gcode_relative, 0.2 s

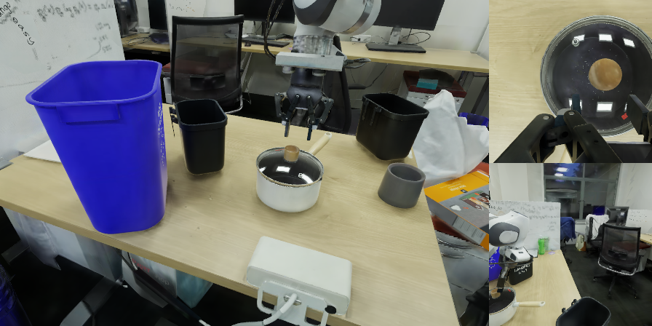R 652 -2 159, -17 27 -95, 86 51 -1, 51. Camera 259 506 465, 64 -55 -53, -64 -77 2

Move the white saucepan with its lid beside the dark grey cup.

G91 G1 X5.8 Y-27.7 Z-5.9 A-0.9 B-0.3 C-4.2 S50.5
